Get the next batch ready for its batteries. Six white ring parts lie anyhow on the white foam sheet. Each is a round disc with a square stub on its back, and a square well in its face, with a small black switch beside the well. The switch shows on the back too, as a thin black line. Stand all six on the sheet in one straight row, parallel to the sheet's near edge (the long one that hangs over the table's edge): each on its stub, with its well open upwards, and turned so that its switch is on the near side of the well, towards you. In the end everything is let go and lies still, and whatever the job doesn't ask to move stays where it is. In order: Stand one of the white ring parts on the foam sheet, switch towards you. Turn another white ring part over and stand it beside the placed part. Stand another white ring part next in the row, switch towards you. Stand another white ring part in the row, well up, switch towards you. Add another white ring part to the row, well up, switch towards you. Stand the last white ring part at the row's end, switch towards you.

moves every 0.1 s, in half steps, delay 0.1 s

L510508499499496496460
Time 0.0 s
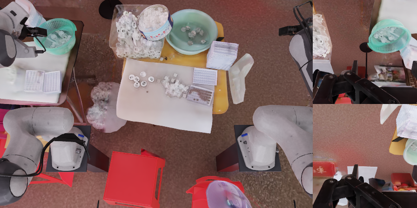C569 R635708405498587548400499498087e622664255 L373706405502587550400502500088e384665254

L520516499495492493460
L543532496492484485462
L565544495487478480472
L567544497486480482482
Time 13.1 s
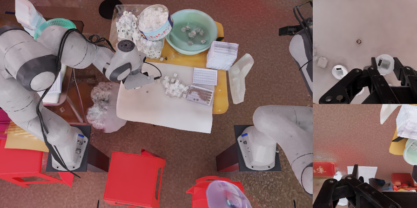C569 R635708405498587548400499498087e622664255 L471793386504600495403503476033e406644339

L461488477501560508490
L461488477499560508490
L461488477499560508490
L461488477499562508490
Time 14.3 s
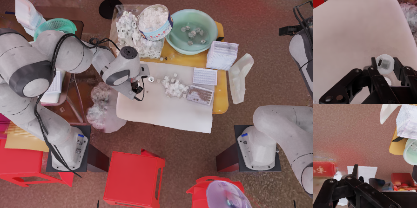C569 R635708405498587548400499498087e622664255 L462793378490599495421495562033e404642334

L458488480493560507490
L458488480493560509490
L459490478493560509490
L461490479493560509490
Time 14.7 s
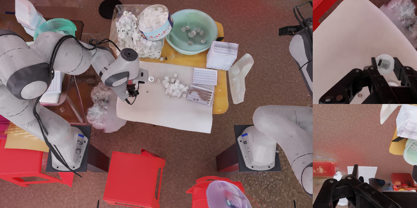C569 R635708405498587548400499498087e622664255 L459792375486599495442496582033e404641332

L462500481491560509490
L464508483491560509490
L469518488491548509490
L477524491493536507490
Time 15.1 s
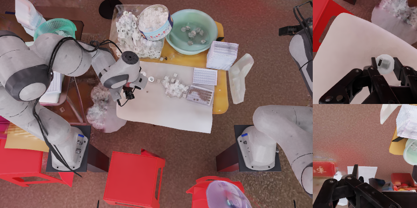C569 R635708405498587548400499498087e622664255 L456793374483598496464497593033e404641332

L483526492493526505490
L487528492493520505490
L491522495494514503490
L494522499494510501490
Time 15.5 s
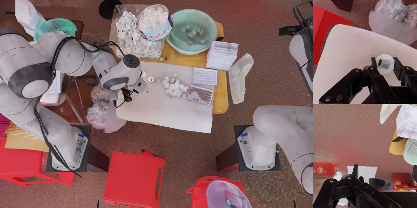C569 R635708405498587548400499498087e622664255 L454796373479598497475498597033e405642334

L498522502496508499490
L499524504496506499490
L497520504496506499490
L497514504
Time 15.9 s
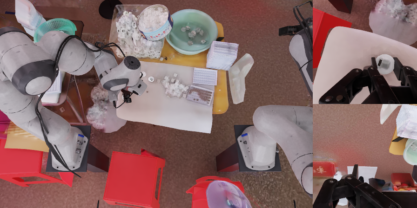C569 R635708405498587548400499498087e622664255 L454799372478598496478499598033e406643337

L497508504
L497506504
L497504504
L497504504
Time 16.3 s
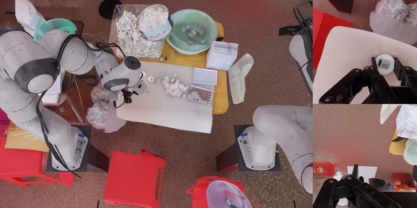C569 R635708405498587548400499498087e622664255 L454800372478598496478500598033e406643338

L497504504
L497504504
L497504504
hold
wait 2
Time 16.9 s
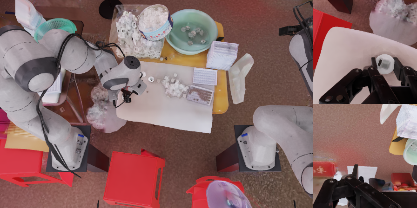C569 R635708405498587548400499498087e622664255 L453800373478598495479500598033e406644339

hold
L503498496
L501498496
hold
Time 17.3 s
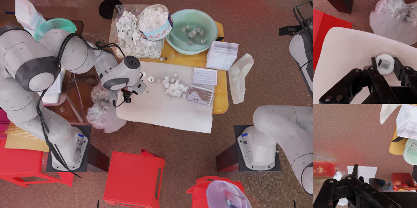C569 R635708405498587548400499498087e622664255 L454801373479598495480501598033e407644339

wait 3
L498502500
L498506500
L498508498
L498510498
L498510500502498500514
L498508500502498500511
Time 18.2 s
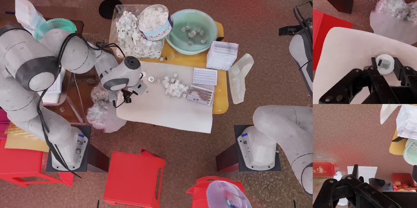C569 R635708405498587548400499498087e622664255 L454801372479598495481501598033e407644340

L498506500502496500511
L498504502502496500505
hold
hold
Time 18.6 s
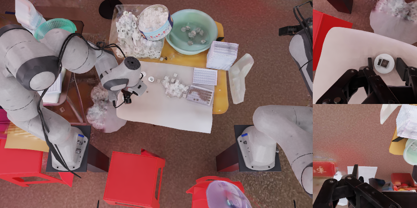C569 R635708405498587548400499498087e622664255 L454801372479598495481501598044e407644340

hold
hold
hold
hold
hold
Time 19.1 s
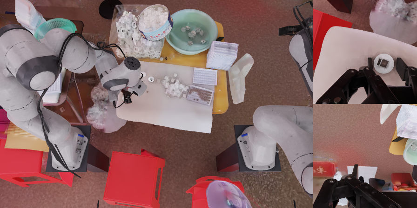C569 R635708405498587548400499498087e622664255 L454802373479598495479500598044e407644340

L500488498
L502472498
L504448499500502502500
L506424499501504504500
L515414512502514514500
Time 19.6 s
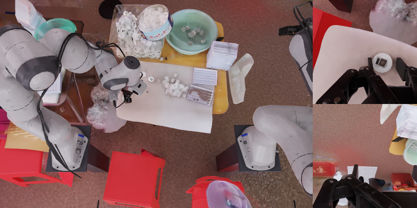C569 R635708405498587548400499498087e622664255 L454800373479598495478500598044e406644339

L525414526505522525500
L541434544504526531487
L553458558503526535487
L555480558502522533491
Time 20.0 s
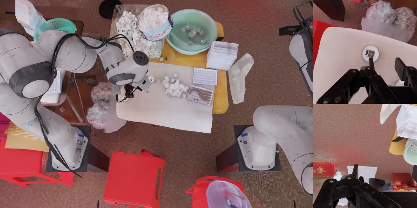C569 R635708405498587548400499498087e622664255 L457789379469595502488494599036e406643335

L560496561498518532500
L564504563495518534500
L566504567495516534500
L567502572497516534500
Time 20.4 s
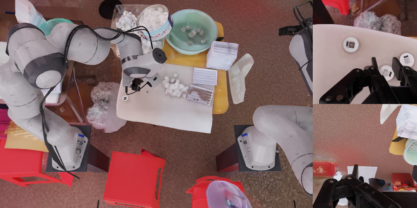C569 R635708405498587548400499498087e622664255 L465787390454588509501491600031e414649346

L569500574497516536500
L567496572495518536500
L569500574493520539500
L565504573492522543500
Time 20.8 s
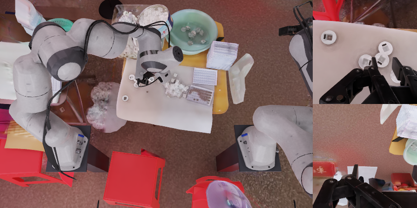C569 R635708405498587548400499498087e622664255 L474787401442580514511490599031e425660355

L551504555491518535500
L535516537489516535500
L521524527489516535500
L508528519490512529500
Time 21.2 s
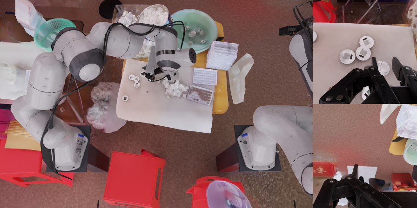C569 R635708405498587548400499498087e622664255 L478791409431569519520494598031e435672360

L503528510491508519500
L499520504492504513500
L496510503493504509500
L496502501493504507500
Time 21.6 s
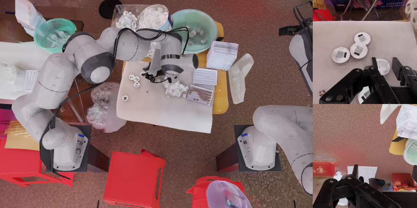C569 R635708405498587548400499498087e622664255 L478797410427565520523496597031e440679362

L498498500493504505500
L500498500493504505500
L502498500494504503500
L502500500494504503500
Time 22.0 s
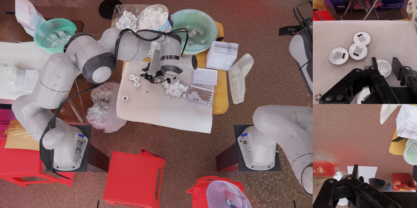C569 R635708405498587548400499498087e622664255 L476800411426564519523497597031e440681363

L502502500494504503500
L504500499494504501500
L506498499494504501500
L508496499494504501500
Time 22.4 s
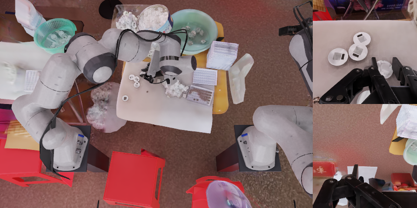C569 R635708405498587548400499498087e622664255 L475801411425564519523497597031e440681363

L508496499494504501500
L508494499494504501500
L508494499494504501500
L508494499494504501500
L508494499494504501500
L508494499494504501500
L508496497
L506496497
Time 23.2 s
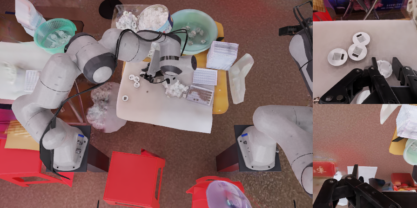C569 R635708405498587548400499498087e622664255 L476801411426564520524498597031e440681363

L503496496
L501496496
L501496496
L501496496
L501496496
L501496496
L501496496
L501496496
